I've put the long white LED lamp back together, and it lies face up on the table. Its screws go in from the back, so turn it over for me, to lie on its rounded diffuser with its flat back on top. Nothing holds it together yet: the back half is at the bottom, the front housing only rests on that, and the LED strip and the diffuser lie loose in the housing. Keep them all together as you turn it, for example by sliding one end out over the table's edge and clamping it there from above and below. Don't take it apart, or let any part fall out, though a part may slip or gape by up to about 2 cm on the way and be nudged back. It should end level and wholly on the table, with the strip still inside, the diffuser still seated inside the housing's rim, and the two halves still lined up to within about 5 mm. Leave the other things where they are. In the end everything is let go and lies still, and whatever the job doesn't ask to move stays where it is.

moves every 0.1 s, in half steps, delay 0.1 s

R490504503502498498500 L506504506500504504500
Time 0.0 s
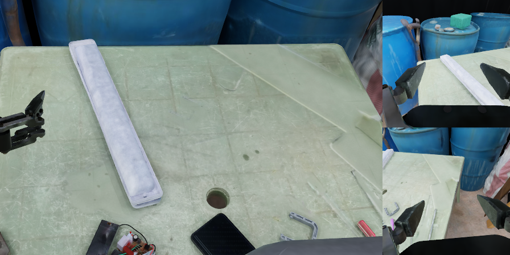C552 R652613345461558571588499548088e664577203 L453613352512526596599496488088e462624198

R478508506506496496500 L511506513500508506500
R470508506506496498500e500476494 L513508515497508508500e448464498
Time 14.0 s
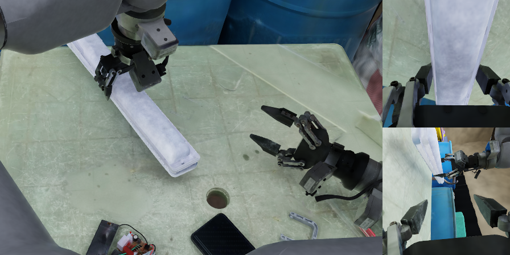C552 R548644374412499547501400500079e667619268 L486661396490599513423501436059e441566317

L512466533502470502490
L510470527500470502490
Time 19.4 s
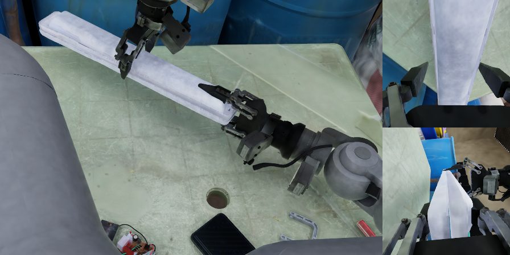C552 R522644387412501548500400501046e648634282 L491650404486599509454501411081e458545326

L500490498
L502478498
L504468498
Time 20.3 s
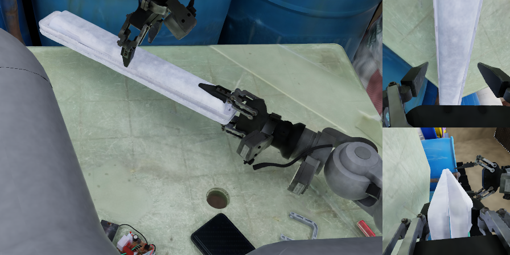C552 R523644387412501548500400502046e648634282 L493641403486599508454501411081e458540325

R498502500485500507490 L502468500
R496502498483500509490e487510489 L504470498
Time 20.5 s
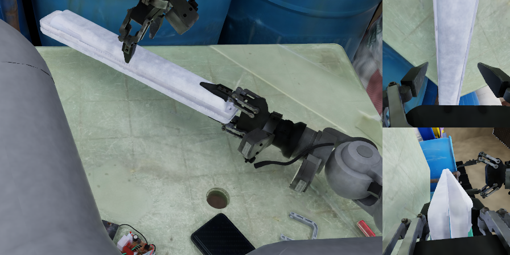C552 R523644388412501548503400507046e647634282 L493638403486599508455501411081e459537324

R498502498483500509490e487512487 L506470496
R500502498483500509490 L508468497
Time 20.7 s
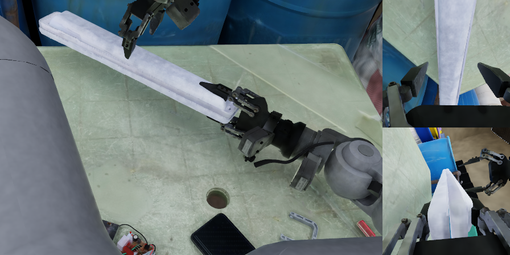C552 R523644387412501548506401513046e647635281 L493635403486599508455501411081e459535323

R498500500487500507490 L508472499
R498502498454500525490 L504478500500498500500e512474497
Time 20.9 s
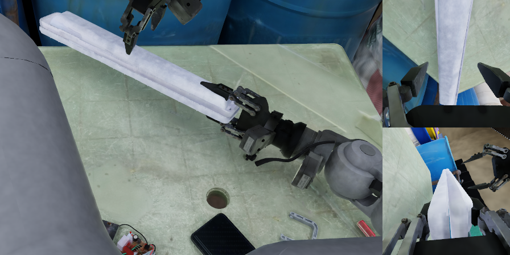C552 R523644388412501548509402519046e646635280 L493632402486599508455501411081e459534323

R498502498421500543490 L500484500500492500500e516474497
R498502498411502548490 L488484505502490502495
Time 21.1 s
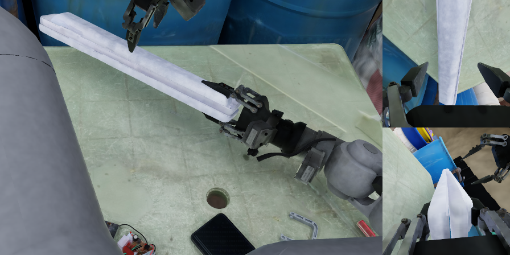C552 R523644388412501548521411540046e645636279 L494631402486599508456501410081e460532323

R498500498408502552490 L485488507500490502495
R494498494408500552490 L483490509500490500484
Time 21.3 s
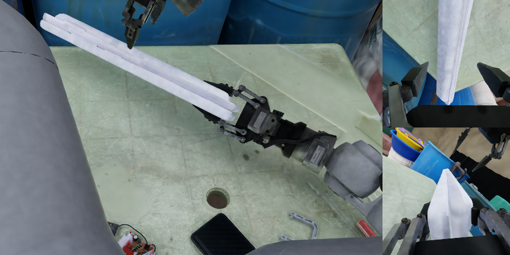C552 R523645388413501549537436567046e642638277 L493629403485599508459501409079e461530323

R496500496406500552490e456526469 L479492511500488500486
R496498496410500550490e448528466 L473496510500488502479
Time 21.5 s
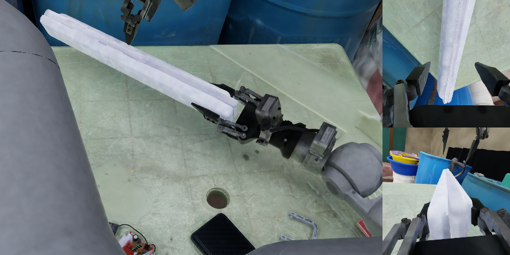C552 R523646388413502549546471584046e639640275 L491628404485599507463501407070e461530323

R496494496412502550490 L471498512500490502485e510492501
R498494498448500532490 L481500507500494500491e510488501
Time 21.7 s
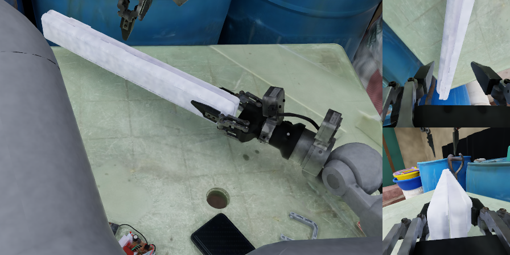C552 R523646388413502549549510587046e635642272 L489628405485599506467501406058e461530323

R496492496450500533490 L479496511500494502487
R498498496423500543490 L475496510500494502489
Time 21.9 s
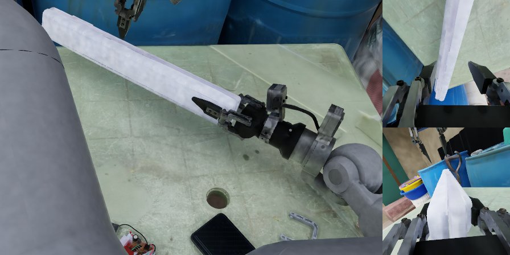C552 R523646388413502549547533582046e631644270 L487628406485599506469501405051e462529323

R496496496446500532490 L481500509500496500492
R498490498448500532490 L481504507500496500489
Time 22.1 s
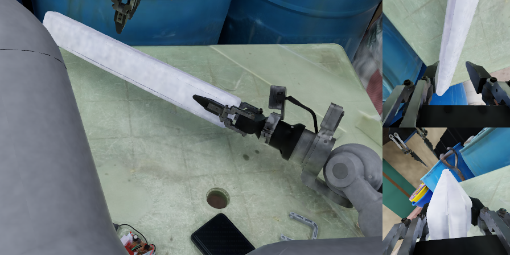C552 R523647387413503549540560569046e627646268 L485627407484599506471501404043e462530323

R496494496425500543490e465510486 L475504508500494500491
R496492498448502532490e488502493 L479502507500494500494
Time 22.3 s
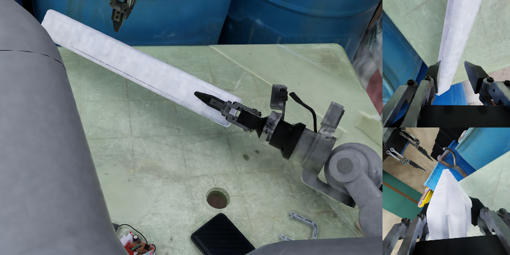C552 R523647387413503548531579552046e623647266 L483628408484599506472501404038e462530323

R496494496456500527490 L478502506498494500491e508498503
R494494494442498534490 L475504508498494500492e510500505
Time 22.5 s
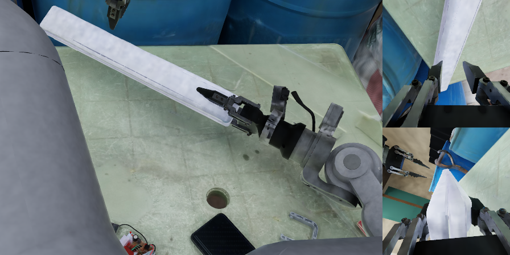C552 R523647387413503549523591536046e621647265 L481628408485599505474501403033e462531323

R496490496460500527490e508498503 L477500510500496502494
R498496498473500516490e516496505 L481502509500496502495
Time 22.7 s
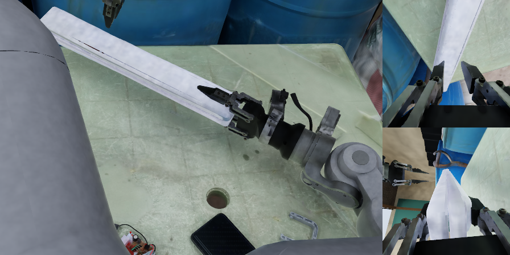C552 R522646387413502549511598516046e619648265 L479628409484599505476501403028e463531324

R496498496469498518490 L479506509500496502500
R494492496479498515490 L481504507
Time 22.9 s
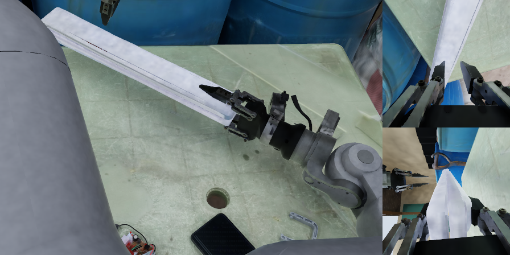C552 R523647386413503548506600505046e621647265 L477628410484599505477501403025e463531324

R506490506493496508490e536490527 L483502507500498500500
R515494513500490502490e565480549 L481504507500496500500
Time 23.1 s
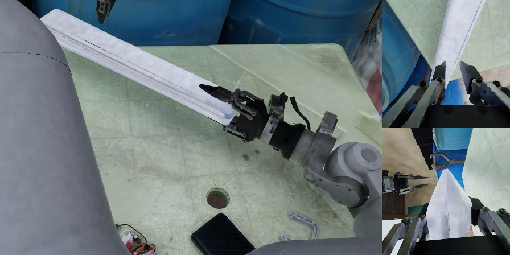C552 R522646386412502548501600498046e621647266 L475629411484599505478501402024e463532324

R521498517502488498490 L478504506
R517498517502488500490 L480504505498496500500
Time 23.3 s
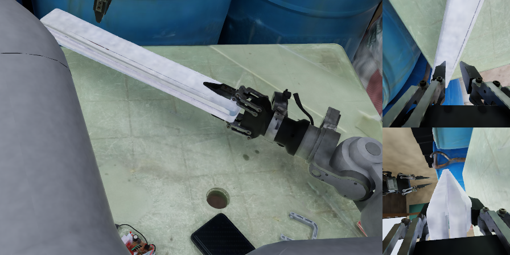C552 R524646388411502546501600498046e626646269 L474629412484599505479501402024e463533325

R517500517502488502490e570462563 L484502505
R519504517502488500490e572454567 L488504505e510496503
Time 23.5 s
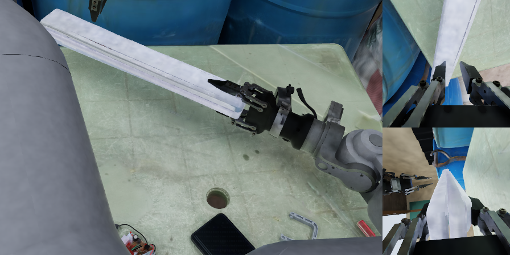C552 R527646390409501541501600498046e633642276 L472629413484599504481501402024e463534325

R519508517500488498490 L490504505500498500500e512496503
R519506517500488498490 L485500507
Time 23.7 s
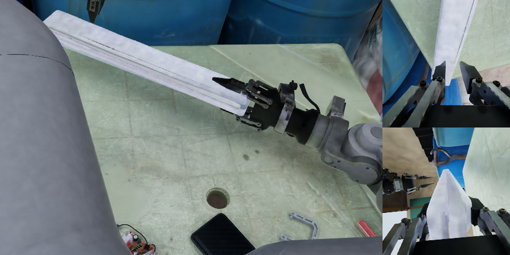C552 R529647392407501538501600498046e640638283 L471630413485599503481501402024e464534325

R511502511502494500490 L492498505
R511506509502494498490 L496500502
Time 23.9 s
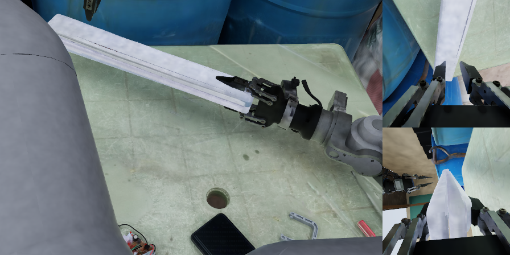C552 R531647394406502535501600498046e644634288 L469630414484599504482501402024e464534326

R511510509500490500490e538450555 L496502502
R519512517500490498490e543434569 L494502502500498502500
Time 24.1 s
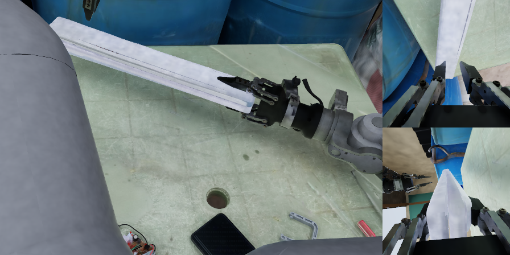C552 R532648394405502532501600498046e647630292 L469630414484599504482501402024e464534326

R521514519500490496490 L492502501
R519516515500488496490 L494502502
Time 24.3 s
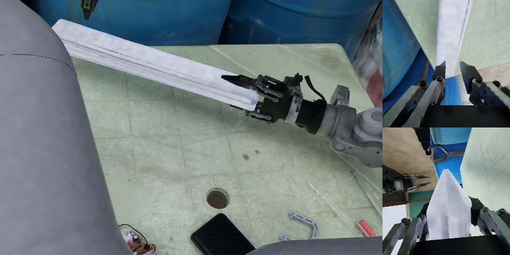C552 R534649396404502529502600498046e651624299 L468630414484599504483501401024e464534326

R515512513500492498490 L494502502
R515518513500492496490 L498512500
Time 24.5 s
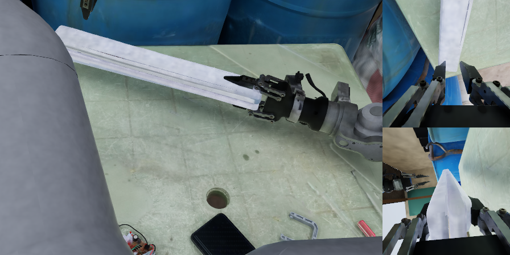C552 R536651397403503526503600498046e653618305 L468630414484599504483501401024e464534326

R513520509500492498490e504448554 L502522498
R515524513500492496490 L502528498
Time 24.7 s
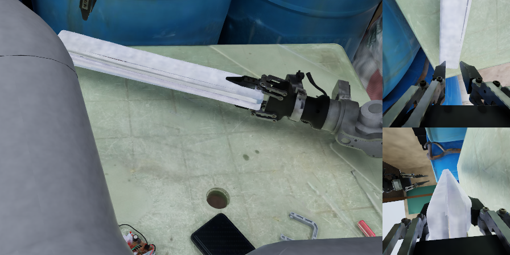C552 R537652398403504524503600498046e654615308 L467630415484599504483501401024e464535326

R515524513500494496490 L504528498
R513522513500494498490 L504526498
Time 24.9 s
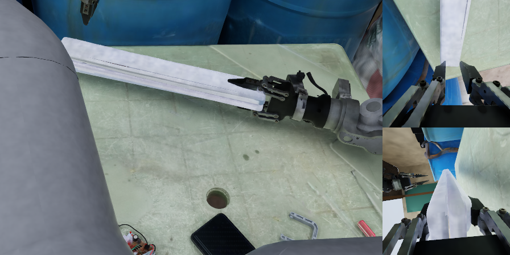C552 R539655400402505521505600498046e653609314 L468634414484599504483501401024e464536326

R504514506e487466537 L504528498
R500514502500498498490 L502530498
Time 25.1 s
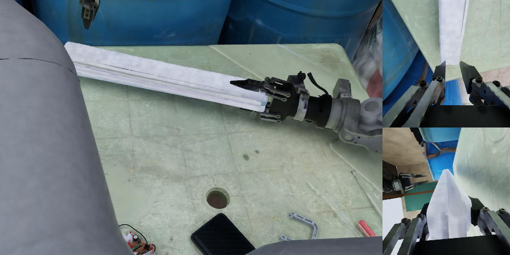C552 R540657401402506520505600498046e652606318 L468636415484599504483501401024e464537327

R498512498 L502532496
R498510498500500498490 L504532496
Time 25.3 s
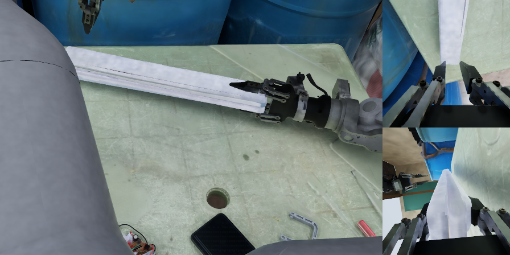C552 R540659401402507519507600498046e651604320 L468639414484599504483501401024e464539327

R496508500e495484516 L504532498
R496508498e493482520 L504532498
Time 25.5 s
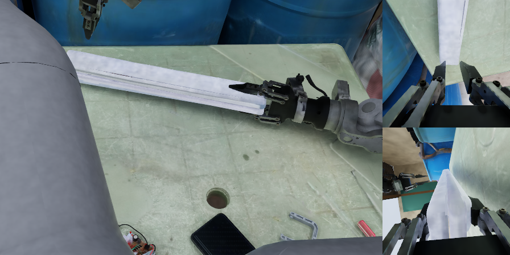C552 R540661401402508520508600498046e651604321 L468642414484599504483501401024e465540328

R498506498 L502520498
R498502498 L500518498
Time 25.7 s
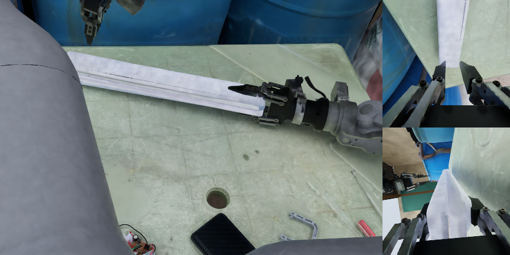C552 R540662401402508519508600498046e651602322 L469645414484599504483501401024e465541328

R498498500500498502490 L502524500
R496498500e495484516 L502532498
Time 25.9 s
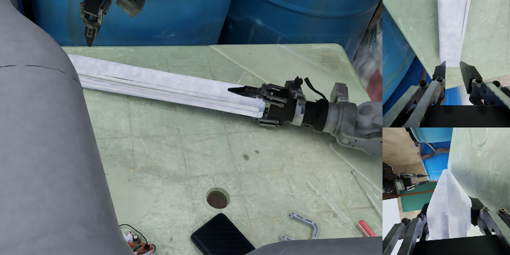C552 R540662401402509519508600498046e650602323 L469647414484599504483501401024e465542328

R498500500e495480518 L502532498
R498502498500498498490 L502528500
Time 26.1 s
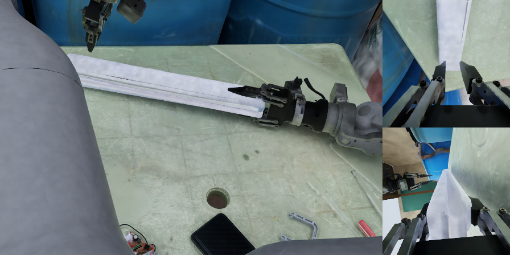C552 R540663401402508519508600498046e650601324 L469650414484599504483501401024e465544329

L502526500
R498500498 L502520500
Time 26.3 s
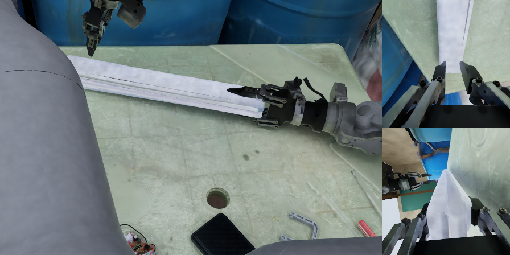C552 R540663401402509519509600498046e649600325 L469653414484599504483501401024e465546329

R500500498500500502514 L500518498
R500500498500500502505e497482514 L500518500e494520502
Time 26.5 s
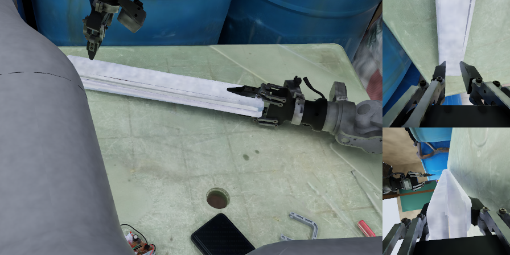C552 R540663401402509519509600498046e649600325 L469654414484599504483501401024e466547330

R498498498e495478516 L500518500e494522502
R498502494 L504518498
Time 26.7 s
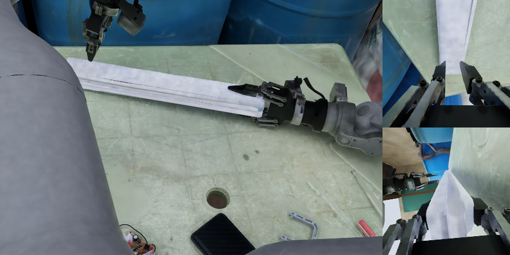C552 R540663401402508519508600498052e649599326 L469657414483598504483501402024e465549330

R500496500 L502514500
L500512500
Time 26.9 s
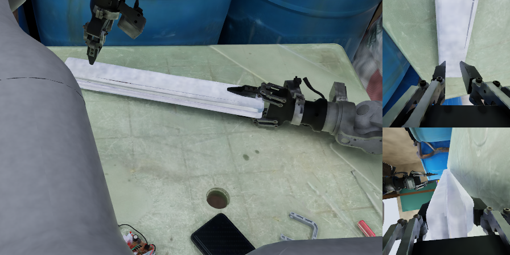C552 R540663401402509518509600498051e649598327 L469658414483599504483501402024e465550330

R500496500e497482512 L502510500
Re495480514 L502508500
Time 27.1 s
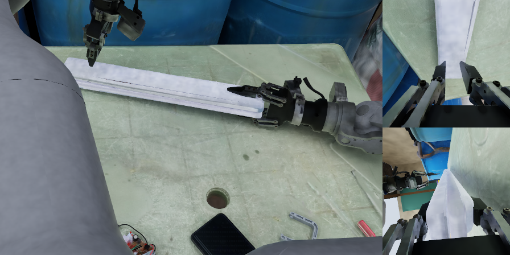C552 R540663401402509518508600498051e649597327 L469659414483599504483501401024e465551330

R498498498500498498511 L502510500
R498494500500500500511 L502510500
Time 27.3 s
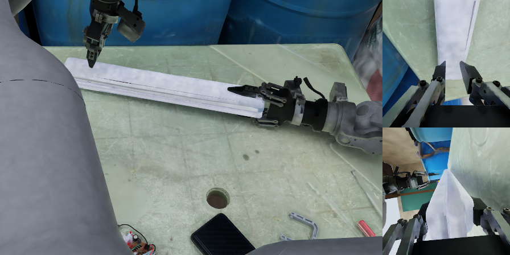C552 R540663401402509519508600498051e648596328 L469660414483599504483501401024e465551330

R498492500500502500508 L502510500
R502492502 L502510502
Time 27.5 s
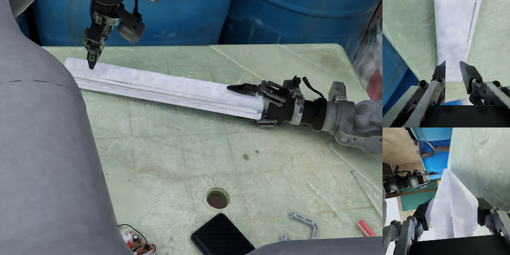C552 R539662400402509518509600498060e648595328 L469661414483599504483501401024e465552330

R502490502e495478514 L502510500
R502492504e491476517 L502508500e494514500
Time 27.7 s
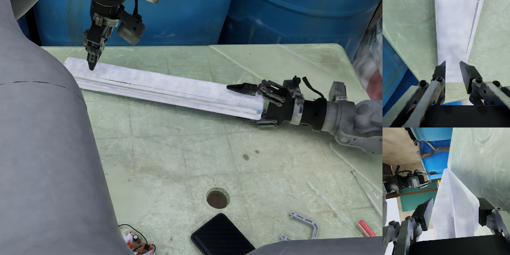C552 R539661401402509519509600498062e648594328 L469662414483599504483501401024e465553330

L502508500e494516500
L506510498
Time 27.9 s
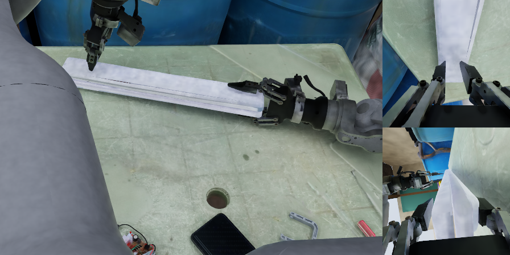C552 R539661401402509519509600498062e648592330 L469663414483598504483501402024e465554330

L500510498
L500508500
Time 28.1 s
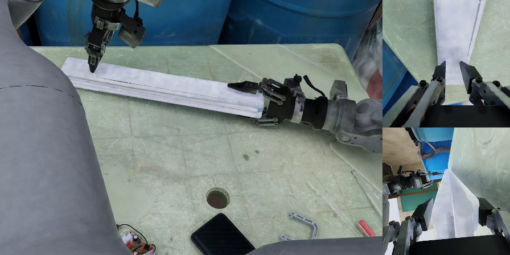C552 R539661401402509519509600498062e648592330 L470664414483599504483501402024e464555330

L500506498
Re493492508 L500506498
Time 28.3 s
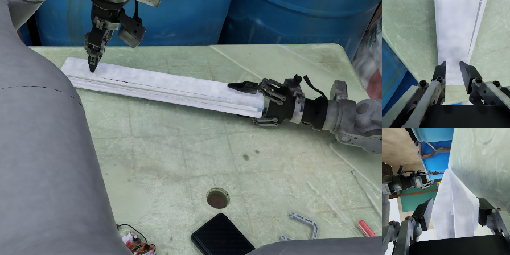C552 R539661401402509519509600498062e648592330 L469664414483599504483501401024e464555330

Re493492508 L502506498
L502504496
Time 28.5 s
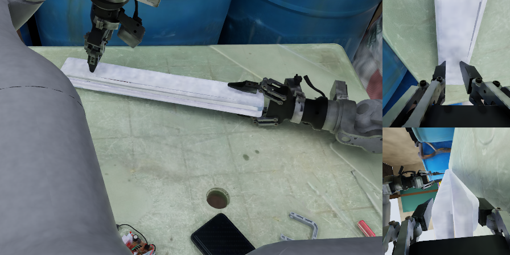C552 R539661401402509519509600498062e648591330 L469664415483598504483501401024e464555331

L502504496
L502504496
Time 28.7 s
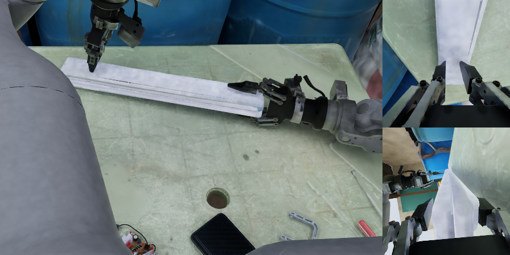C552 R539661401402509519509600498062e647591331 L469664415483598504483501401024e464555331

L502504496
L502504496
R510500499 L502506496
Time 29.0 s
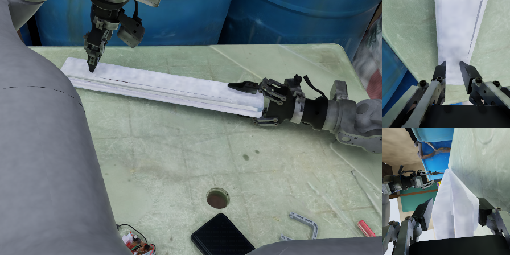C552 R539661401402509519509600498062e647591331 L469664415483598504483501401024e464555331

R518502497500500498500 L502506496
R526508498499500490500 L504508496
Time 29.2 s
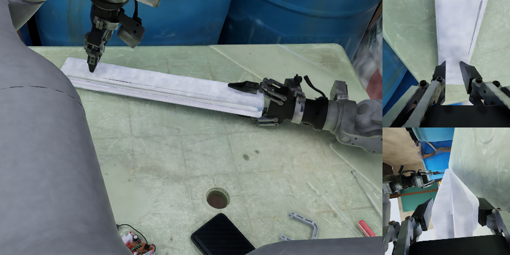C552 R540661400402509519509600498062e648590331 L469664415483598504483501401024e465555331

R528512498499500484500 L504508496
R528510498497500482500 L504508496
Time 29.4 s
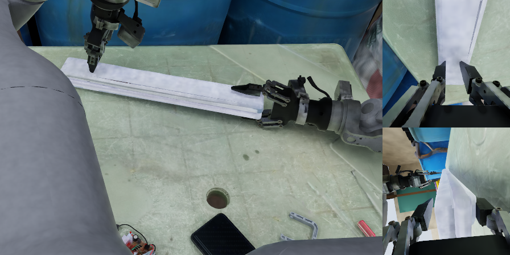C552 R542662400402512519512599497062e649589330 L469664415483598504483501401024e465555331

R528514496495500482500 L504508496
R526512496497500482500 L504508496
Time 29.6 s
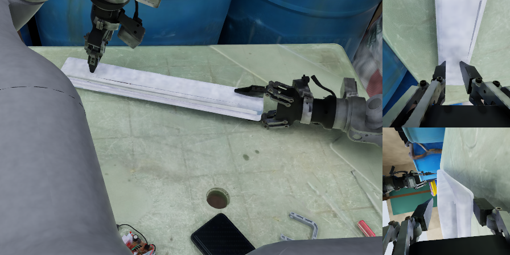C552 R545664400404520518520598496062e652586330 L469664415483598504483501401024e465555331

R522512498497500482500 L504508496
R520508497497500484500 L504510496
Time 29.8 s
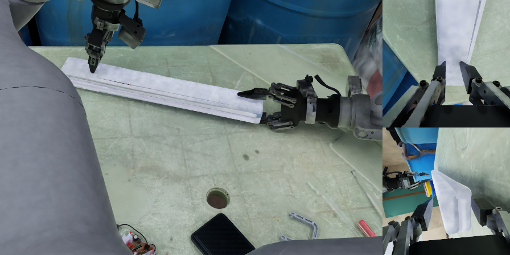C552 R547666399405527518527596495062e654583329 L470664414483598504483501401024e465555331

R520506497497500486500 L504510496
R522502498499500492500 L504510496
